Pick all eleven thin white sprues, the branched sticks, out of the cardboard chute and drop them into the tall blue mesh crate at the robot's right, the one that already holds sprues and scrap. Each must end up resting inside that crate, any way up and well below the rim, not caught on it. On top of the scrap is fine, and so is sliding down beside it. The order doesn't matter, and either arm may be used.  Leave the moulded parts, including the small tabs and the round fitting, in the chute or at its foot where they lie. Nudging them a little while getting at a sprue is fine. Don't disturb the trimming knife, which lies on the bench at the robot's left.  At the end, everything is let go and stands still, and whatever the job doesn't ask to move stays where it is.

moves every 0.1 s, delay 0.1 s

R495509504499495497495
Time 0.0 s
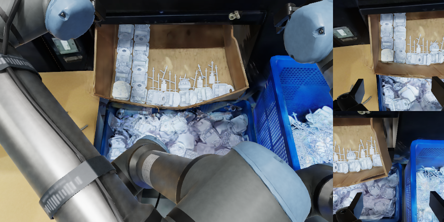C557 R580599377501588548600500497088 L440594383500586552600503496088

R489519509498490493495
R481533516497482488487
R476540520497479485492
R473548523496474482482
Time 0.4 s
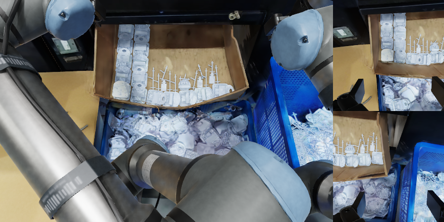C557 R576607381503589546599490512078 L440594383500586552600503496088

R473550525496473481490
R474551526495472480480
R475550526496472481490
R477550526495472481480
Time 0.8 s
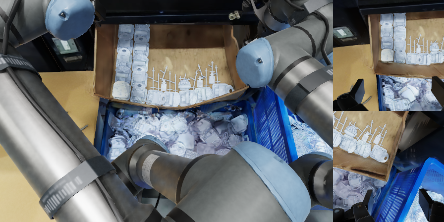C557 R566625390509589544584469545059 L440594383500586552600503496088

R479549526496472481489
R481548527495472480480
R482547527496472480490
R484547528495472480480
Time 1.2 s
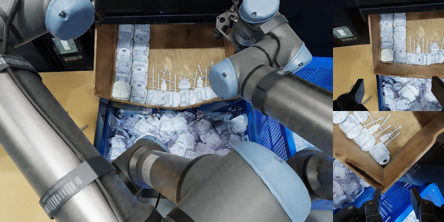C557 R558643399516588544553455572038 L440594383500586552600503496088

R485546527496472481490
R487549530496477484485
R488552532497481487495
R490555537498491493494
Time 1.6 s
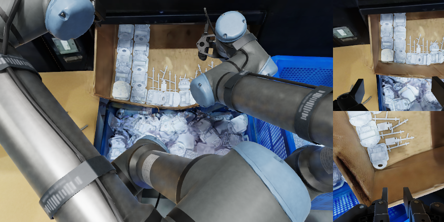C557 R552660410521586547516450585020 L440594383500586552600503496088

R492557539499496497500
R495558542
R497558542
R502557544
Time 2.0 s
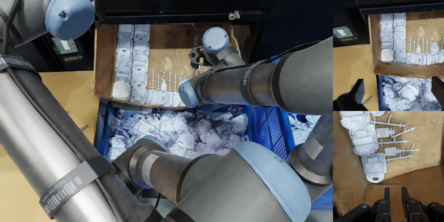C557 R549681424522586547508451586017 L440594383500586552600503496088

R505556544
R508549541
R509543536
R508531528
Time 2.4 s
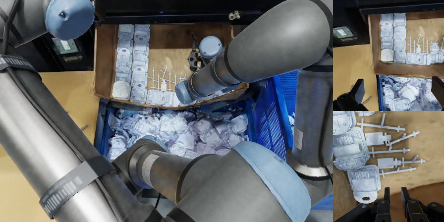C557 R550700440522586547508451587017 L440594383500586552600503496088

R507524522
R504514514
R503510509
R501504504
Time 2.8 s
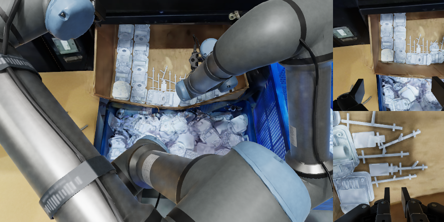C557 R552708447522586547508451587017 L440594383500586552600503496088

R501502502
hold
hold
R501507504
R501513508
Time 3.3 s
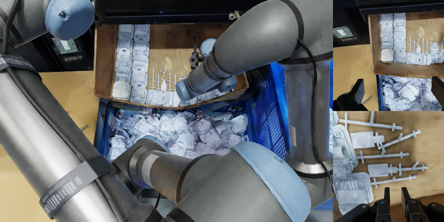C557 R552709448522586547508451587017 L440594383500586552600503496088

R503525514500501501500
R504531517
R505528515
R504520511
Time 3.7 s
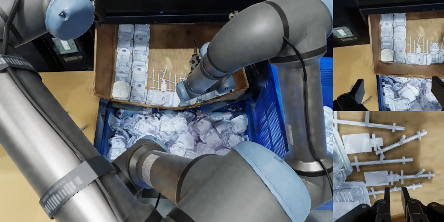C557 R553718453522586547510451586017 L440594383500586552600503496088

R503510506
R502507504
R501502501500500500483
R500502501500500500483
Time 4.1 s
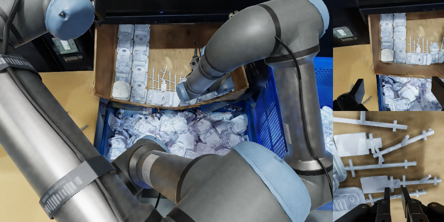C557 R554722455522586546510451586017 L440594383500586552600503496088

R500501500500500500485
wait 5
R500496498
R500491497
R499481492
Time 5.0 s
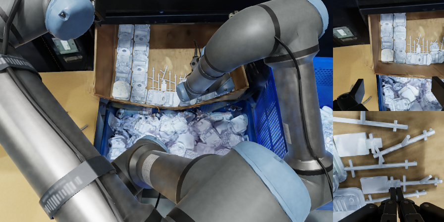C557 R554722455522586546510451587003 L440594383500586552600503496088

R498475490
R498470488
R499470488
R499480492
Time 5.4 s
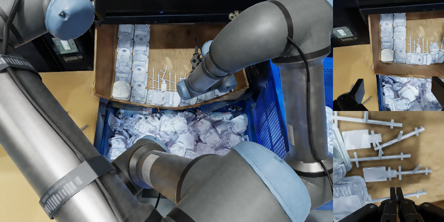C557 R554713451522586546510451587003 L440594383500586552600503496088

R499491496
hold
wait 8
R497491492
R494482484
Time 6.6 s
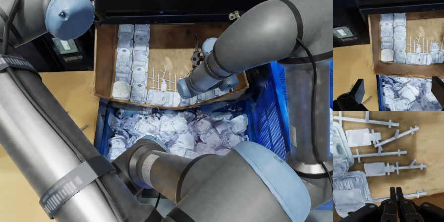C557 R554709449522586546510451586003 L440594383500586552600503496088

R490468471
R488462464
R487453455
R488449452
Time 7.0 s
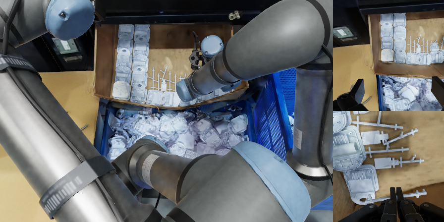C557 R551698438522586546510451587003 L440594383500586552600503496088

R493446450
R497446450
R506448450
R512448450
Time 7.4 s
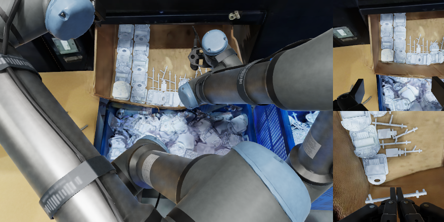C557 R549678420522586546510451587003 L440594383500586552600503496088

R526452454501501500498
R536454458501501501498
R552465467501502502498
R561473474
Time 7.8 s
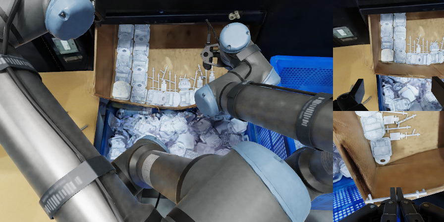C557 R559661404521586547511450586003 L440594383500586552600503496088

R570486484
R572491489500501501498
R574499493
R574503493500501502498
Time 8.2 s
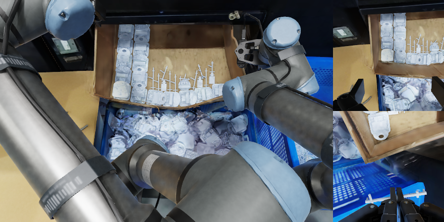C557 R584655399521586547513450585003 L440594383500586552600503496088

R573510493500501502498
R572513492
R569523490
R567529489
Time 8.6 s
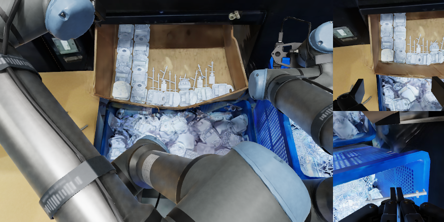C557 R611659396519586547515450585003 L440594383500586552600503496088

R555534489
R545534489
R529528492
R522524493
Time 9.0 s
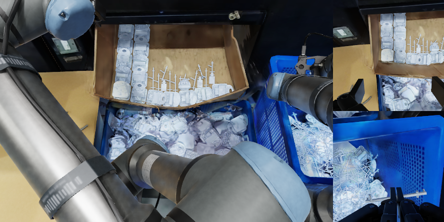C557 R631670393520586547515450585003 L440594383500586552600503496088

R511515496500500500515
R507510498500500500515
R502504499500500500515
R502502499
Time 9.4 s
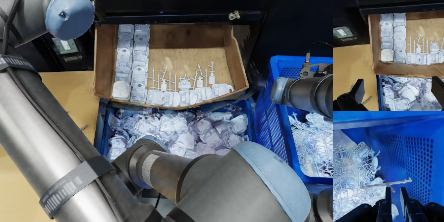C557 R635675392520586547515450585016 L440594383500586552600503496088

hold
hold
hold
hold
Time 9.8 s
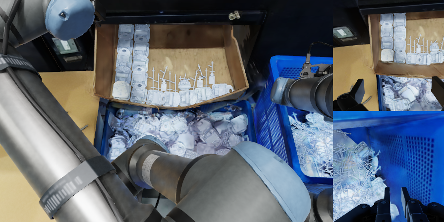C557 R635675392520586547515450585017 L440594383500586552600503496088

R492491503
R484481505
R469468509
R461464511
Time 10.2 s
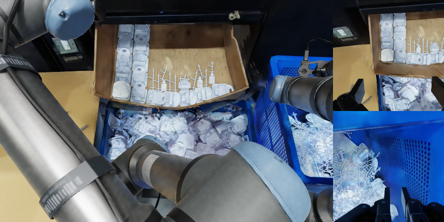C557 R631671392519586547515450585017 L440594383500586552600503496088

R446463513
R439466512
R431473511500501501500
R429481509
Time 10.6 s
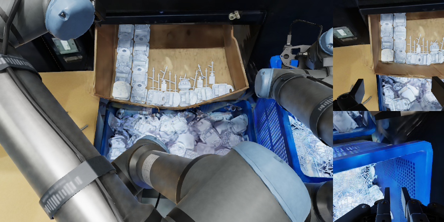C557 R612659396519586547515450585017 L440594383500586552600503496088

R427489509501501502500
R427493508
R427501508501501502500
R427506510500502502500
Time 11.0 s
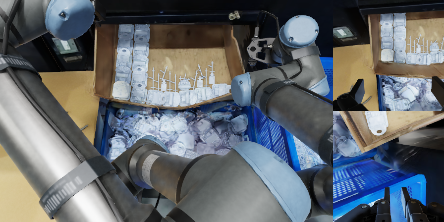C557 R585654399518586547517450585017 L440594383500586552600503496088

R431516519
R436524528500501502500
R449534539
R458539545
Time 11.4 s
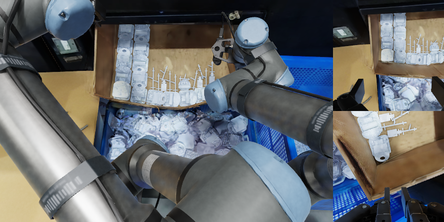C557 R560661406517587547520450584017 L440594383500586552600503496088

R471544551
R477546554
R487548556
R491549556
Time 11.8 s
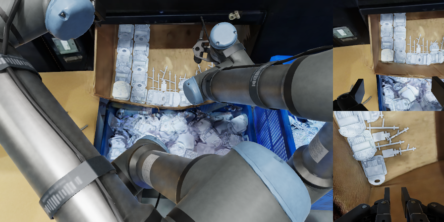C557 R549677424517587547520450584017 L440594383500586552600503496088

R497550556
R500550556
R503544549
R504538543
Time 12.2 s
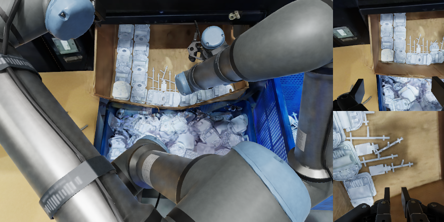C557 R547694444517587547520450584017 L440594383500586552600503496088

R503528531
R503523525
R502514515
R502509510
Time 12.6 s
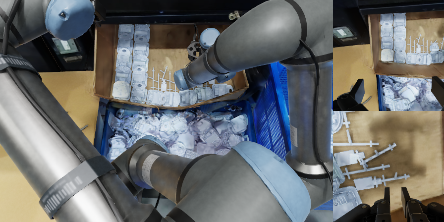C557 R548704456517587547520450584017 L440594383500586552600503496088

R500504504
R500502502
hold
hold
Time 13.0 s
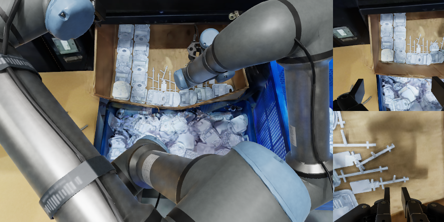C557 R548706458517587547520450584017 L440594383500586552600503496088

hold
R499507504
R498513508
R499522514
R501527516
R502525514
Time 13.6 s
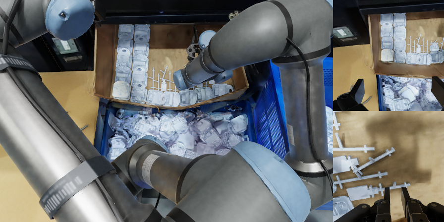C557 R548711461517587547520450584017 L440594383500586552600503496088

R502519510
R502510506
R501507504
R501503501500501500483
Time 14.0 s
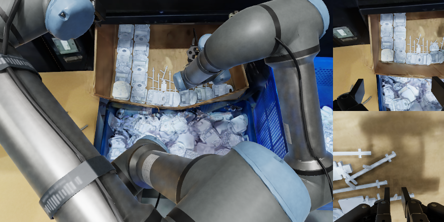C557 R548717465517587547520450584017 L440594383500586552600503496088

R500503501500501500483
R500501500500501500484
hold
hold
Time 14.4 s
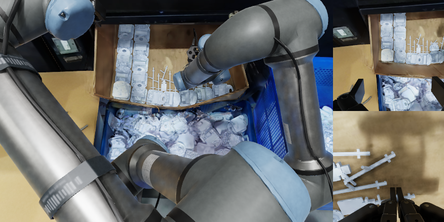C557 R548718465517587547521450584003 L440594383500586552600503496088

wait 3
R500496498
R500491496
R499482492
R499476490
R499471488
R499470487
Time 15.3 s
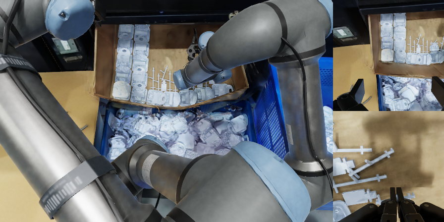C557 R548712462517587547521450584003 L440594383500586552600503496088

R499480491
R500491496
hold
hold
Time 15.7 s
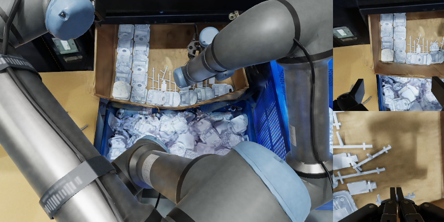C557 R548706459517587547521450584003 L440594383500586552600503496088

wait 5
R499492491
R498484481
R495471467
R494465459
R495457449
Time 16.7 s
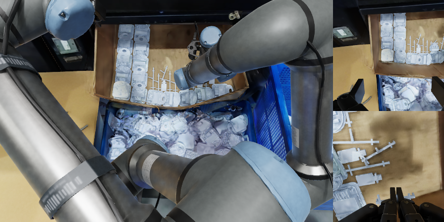C557 R548699451517587547521450584003 L440594383500586552600503496088

R497454445
R501452442
R504452443
R511453443
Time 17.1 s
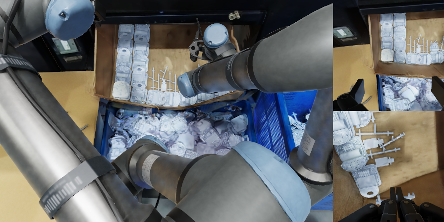C557 R548682431517587547521450584003 L440594383500586552600503496088

R515453444
R525456447
R532457449501500502498
R547465457501500503498
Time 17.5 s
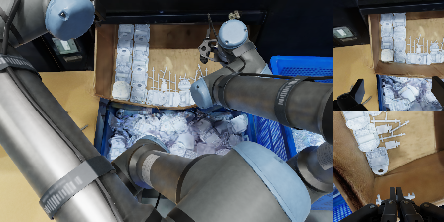C557 R556665411517587547521450584003 L440594383500586552600503496088

R556470464501501504498
R567482477500501503498
R570489485500501503498
R574499491500501503498
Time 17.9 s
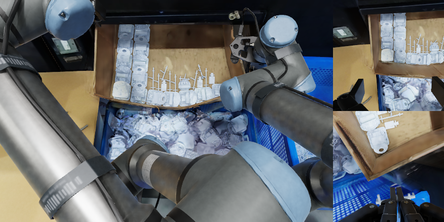C557 R577655399514587548524450583003 L440594383500586552600503496088

R574502492500501504498
R574510493500501504498
R572515492500501503498
R569525490
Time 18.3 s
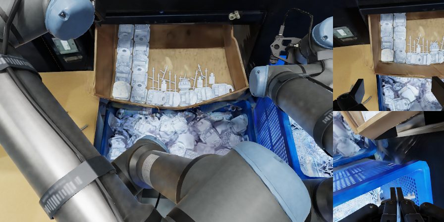C557 R604656397510587548527451583003 L440594383500586552600503496088

R567530489
R555535490
R544534491
R528529493
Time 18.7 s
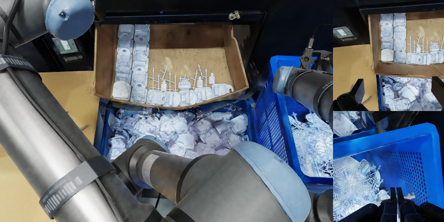C557 R627667394510587548528451583003 L440594383500586552600503496088

R521524493
R510515496500500501515
R506509498500500501515
R501504500500500500514
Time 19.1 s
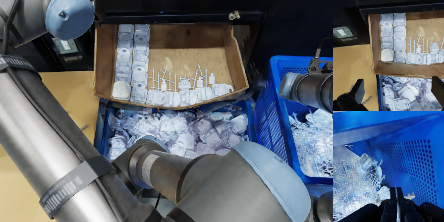C557 R635675392510587548528451583009 L440594383500586552600503496088

R501502500
hold
hold
hold
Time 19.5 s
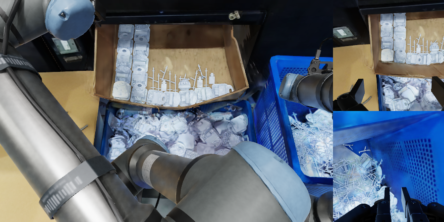C557 R635675392510587548528451583017 L440594383500586552600503496088

hold
R491492503
R484482505
R469468509
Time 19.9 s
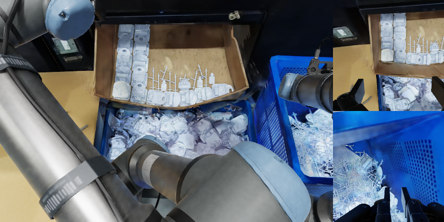C557 R633674392510587548528452583017 L440594383500586552600503496088

R462462511
R447461513
R440463512
R430472511500501502500
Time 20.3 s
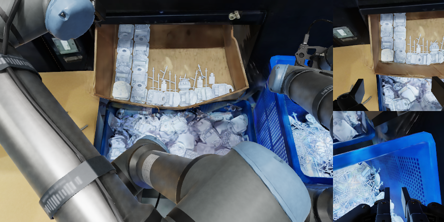C557 R618661395510587548528452583017 L440594383500586552600503496088

R428478509500501503500
R425488508501501504500
R425492507501501504500
R425503509501501504500
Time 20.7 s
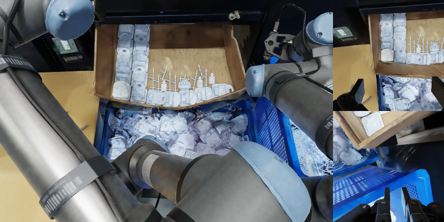C557 R591653398507587548531452582017 L440594383500586552600503496088

R427510512500501504500
R432523519500501503500
R437530524500502504500
R444541531
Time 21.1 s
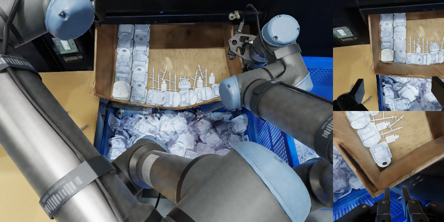C557 R565658403504587548535454582017 L440594383500586552600503496088

R450545533
R456550538
R461551539
R466554541
